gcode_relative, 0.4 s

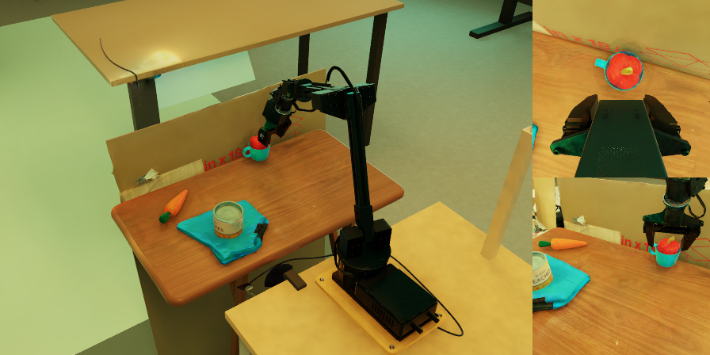R 409 -75 86, 33 9 -94, 26 -97 0, 55. Camera -501 563 818, 65 -45 -61, -56 -83 0

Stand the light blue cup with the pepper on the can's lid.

G91 G1 X11.6 Y8.2 Z-37.7 A-0.1 B0.6 C0.6 S56.0
